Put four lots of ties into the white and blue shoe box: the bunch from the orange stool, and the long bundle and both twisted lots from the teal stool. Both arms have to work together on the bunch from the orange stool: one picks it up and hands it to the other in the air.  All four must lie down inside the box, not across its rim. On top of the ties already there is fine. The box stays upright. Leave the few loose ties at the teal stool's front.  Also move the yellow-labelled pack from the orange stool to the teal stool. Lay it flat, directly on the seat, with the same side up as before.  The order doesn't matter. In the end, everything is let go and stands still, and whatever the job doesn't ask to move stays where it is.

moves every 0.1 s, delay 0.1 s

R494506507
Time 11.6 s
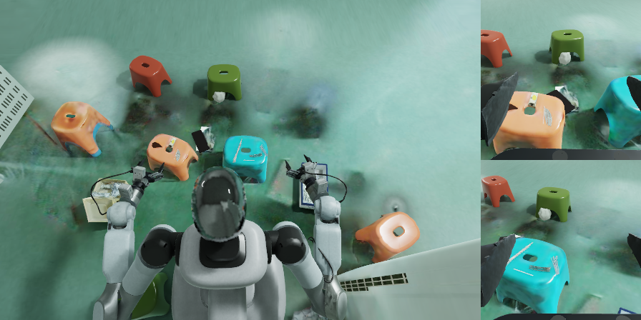C563 R567774397470527591595499531092e586784242 L404775393524527593597498476093e391776234

R488513514500502500500
R477523524499503500492e513503518
R468529531499503501492e517506526
R460536537498503501487
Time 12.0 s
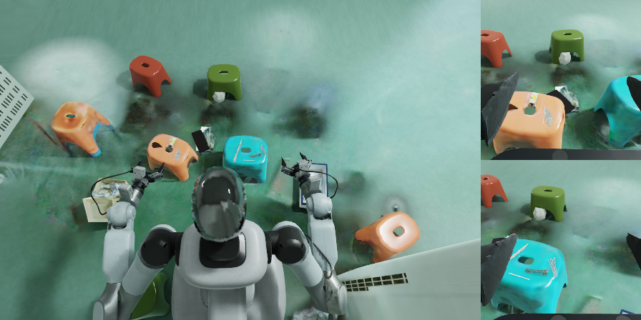C563 R562780404475528593596499527089e587786247 L404775393524527593597498476093e391776234

R458540541498504501491
R455540543499504501488e492528550
R456541543499504501492e488526550
R457542543498504500488
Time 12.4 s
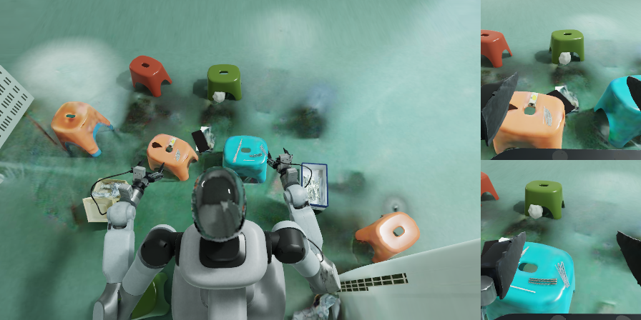C563 R548795420482529594598499520076e586795264 L404775393524527593597498476093e391776234

R457542543498504500492
R462540539497500499490
R467538534496496497494
R481533525493489492494e520493540
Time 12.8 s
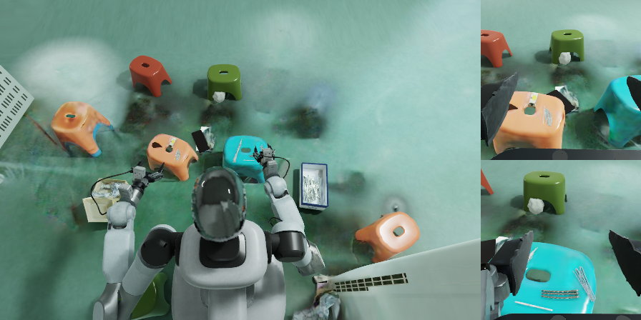C563 R532810435485532593599498517064e579803281 L404775393524527593597498476093e391776234

R486530516491483490500e540481540
R500523510491478486500
R501522505489473484500
R507521504489472483500
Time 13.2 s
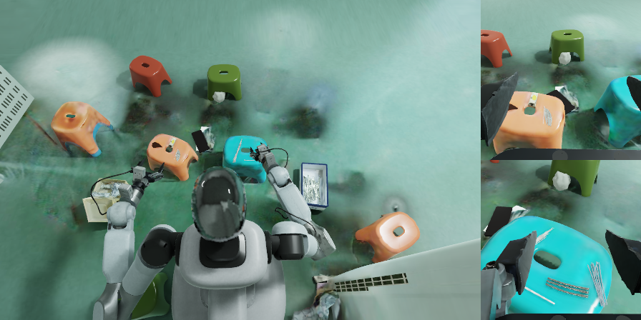C563 R526822440466547581589488544060e591795297 L404775393524527593597498476093e391776234

R508520505489473484500
R508522504488473484500
R507521505489473484500e514456557
R508521506489473484490e502460558
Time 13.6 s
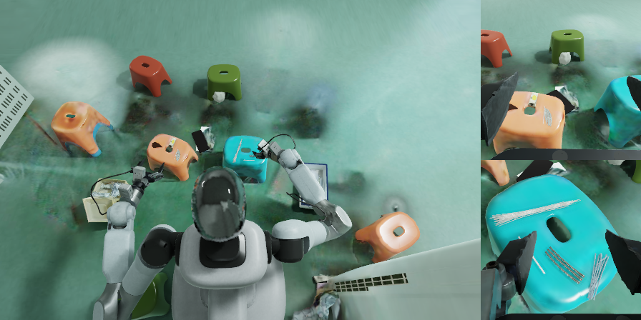C563 R526830440450567554559481578060e604778317 L404775393524527593597498476093e391776234

R509523505488473483490
R508522506488473484485
R506521506488473485490
R508523507489476485487
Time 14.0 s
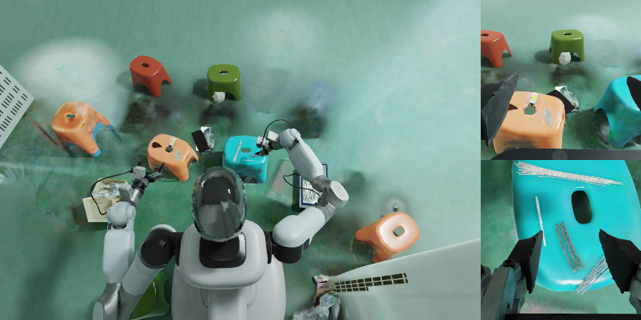C563 R527839440451585521518486597047e598766340 L404775393524527593597498476093e391776234

R508524507490477486492
R508525505492483489492
R508525505494489492495
R508523503496495495500
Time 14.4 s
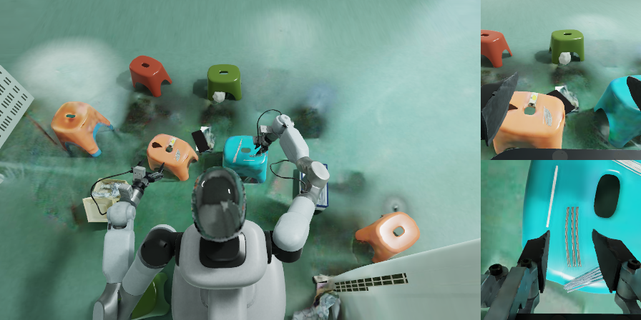C563 R528848441463593497486498599036e582759358 L404775393524527593597498476093e391776234

R505518503498498498500
R504509502
R503503501e501497501
Re503496500
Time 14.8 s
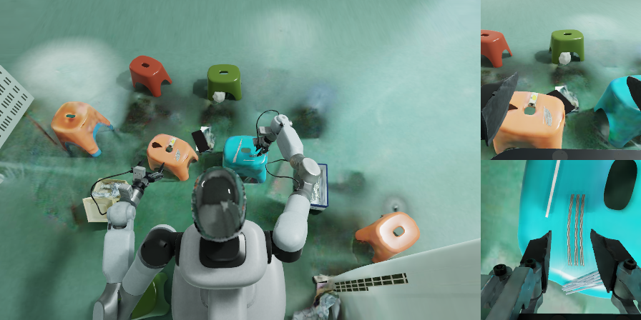C563 R529854442466594493483501599034e574759361 L404775393524527593597498476093e391776234

R502500501
hold
hold
hold
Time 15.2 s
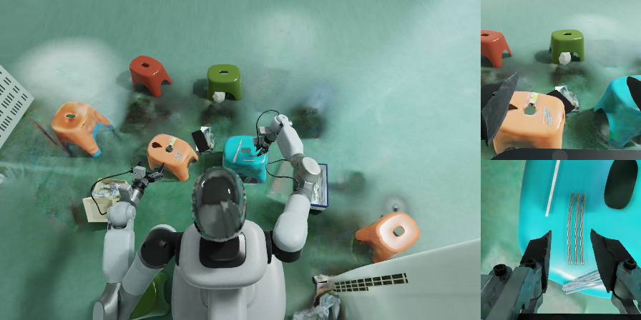C563 R530854442466594493483501599034e574759362 L404775393524527593597498476093e391776234

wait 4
R500502501
R499505502
R499506502
R499507502
R500507502
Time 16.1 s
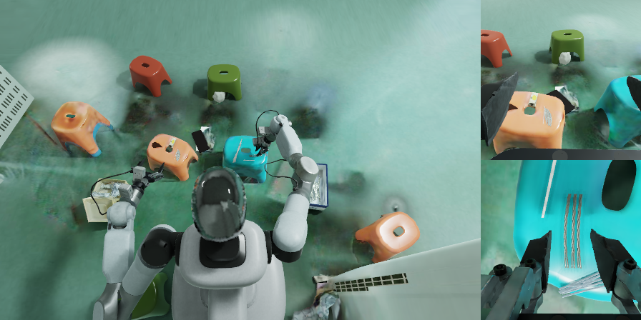C563 R529856443466594494483500598034e572759363 L404775393524527593597498476093e391776234

R501507501
R501507500
R501507500
R501507499e500498501
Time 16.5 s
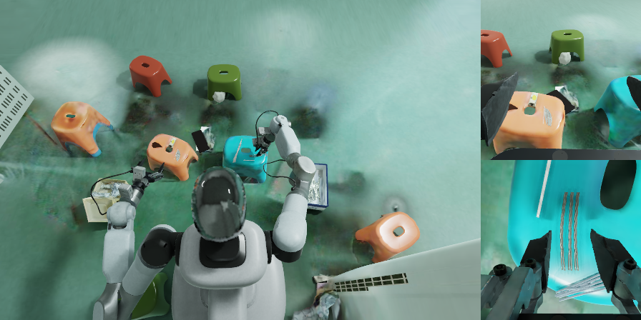C563 R529858444466594494483500599034e570759363 L404775393524527593597498476093e391776234

R501508498e500498501
R504507499
R501506500
R500506500
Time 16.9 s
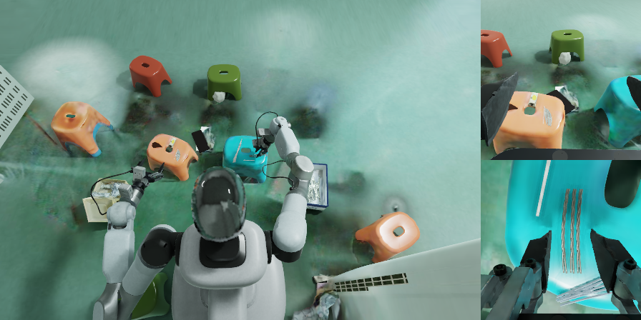C563 R529860443466594494483500598034e568759364 L404775393524527593597498476093e391776234

R501507499
R501508498
R501508498
R501508498
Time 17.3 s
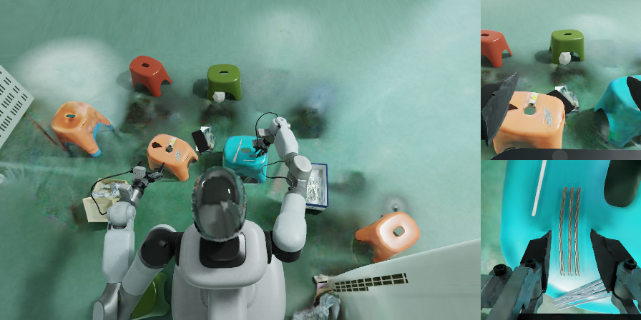C563 R529862444466594494483500599034e566759364 L404775393524527593597498476093e391776234

R501508498
R500500500
hold
hold
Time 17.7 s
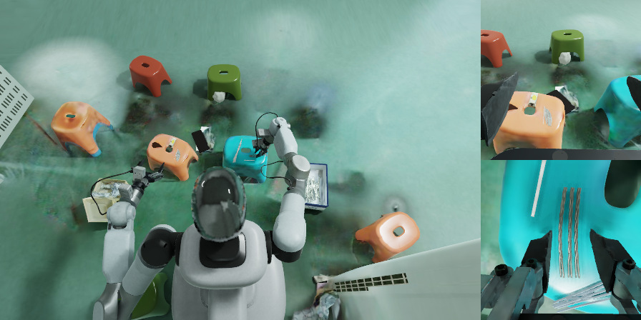C563 R528863444466594494483500599033e565759365 L404775393524527593597498476093e391776234

hold
R501501499500499500494
R500501499500499500494
R501501499500500500488
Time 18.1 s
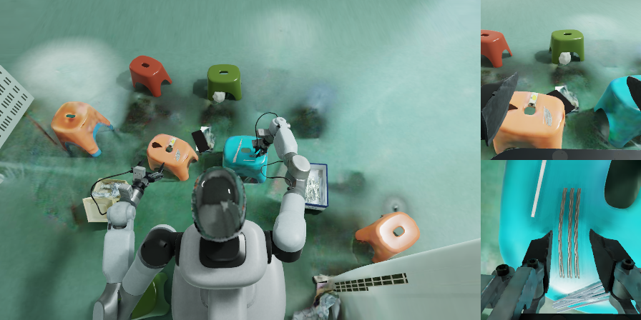C563 R528862444466594494482500598030e565759365 L404775393524527593597498476093e391776234

R500501499500500500488
R500502499500500500488
R500502499500500500488
R500502499500500500490
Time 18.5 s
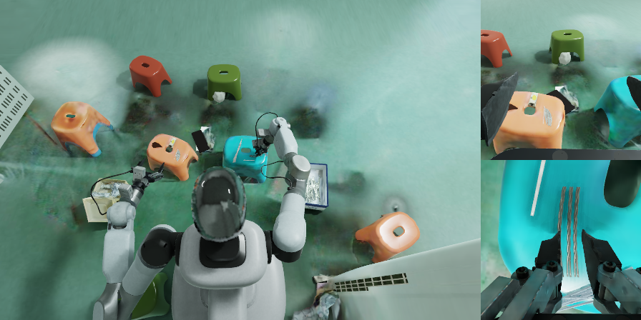C563 R529862444466594494482500598017e566759365 L404775393524527593597498476093e391776234

R500502499500500500491
R500486499499500500494
R500470499499500500494
R499474501501500501504
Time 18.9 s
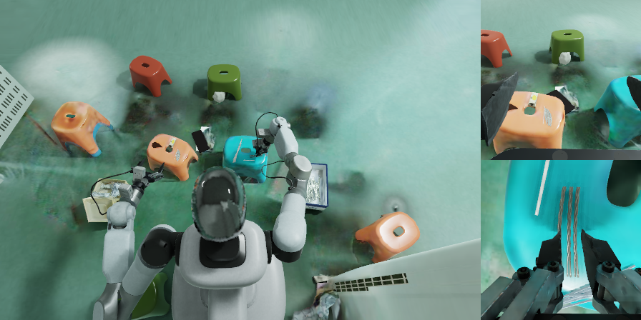C563 R529860443467594493483501599017e567759364 L404775393524527593597498476093e391776234

R496488502e510493500
R497500498e501496501
R501501499
hold
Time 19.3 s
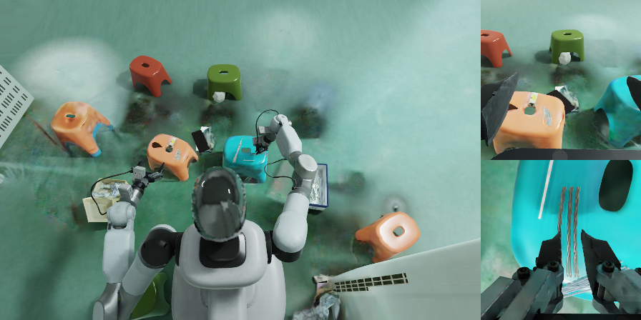C563 R529855443466594494483500599017e572756364 L404775393524527593597498476093e391776234

hold
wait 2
R508495497500504500500
R517491494500509500500
R532486487500516500500
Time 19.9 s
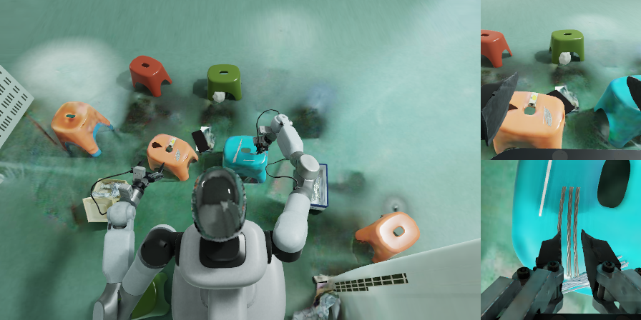C563 R531854443466594495487500599017e577755362 L404775393524527593597498476093e391776234

R537483482500521500500
R545482478500525501500
R547482476500527501500
R551494475500529500500
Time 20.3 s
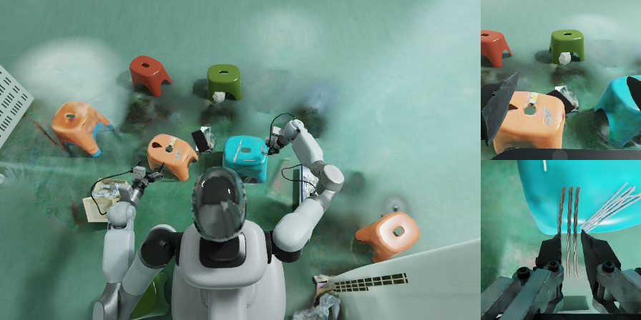C563 R549847438466594507521500598017e598754348 L404775393524527593597498476093e391776234

R550503476500529500500
R550518473500529501500
R551526475500529501500
R552532474499529500500
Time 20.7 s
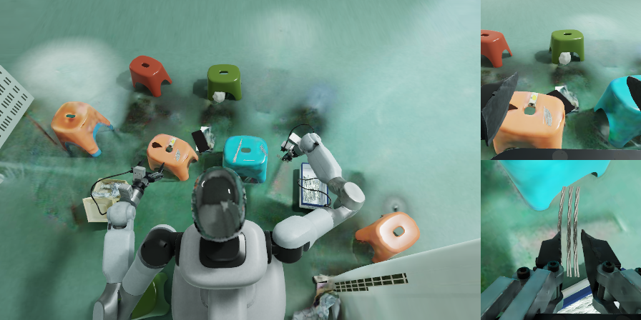C563 R571850430472594521561500580017e613754329 L404775393524527593597498476093e391776234

R552532475499530500500
R553532475499530500500
R557533474499529498500
R555535473499529499500
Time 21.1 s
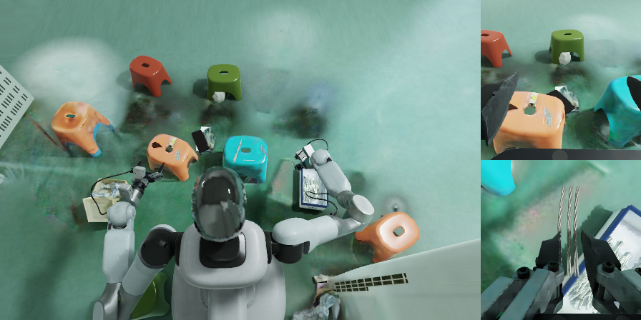C563 R592862422483593532589500546017e619755316 L404775393524527593597498476093e391776234

R554534473499530500500
R552530477499528500500
R548527480499525499500e501503491
R535520486500518500500e501500497
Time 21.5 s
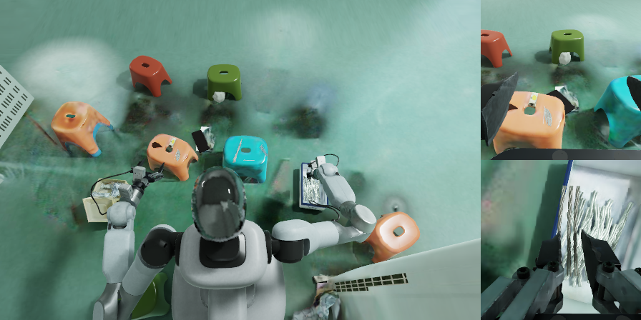C563 R613874414497594535600501507017e620758308 L404775393524527593597498476093e391776234

R527516487499512499500
R516508493499507499500
R506503497
R499500500
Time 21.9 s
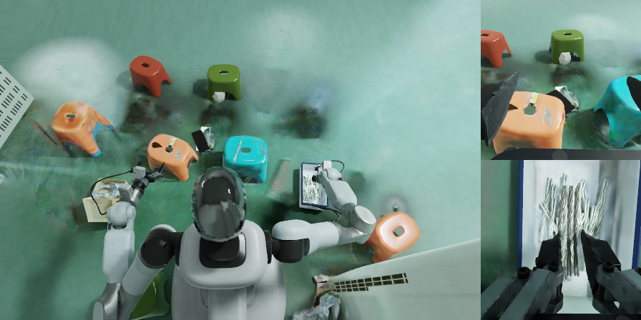C563 R622879410503594534600500492017e620759307 L404775393524527593597498476093e391776234

hold
hold
hold
R500509499
R500517500
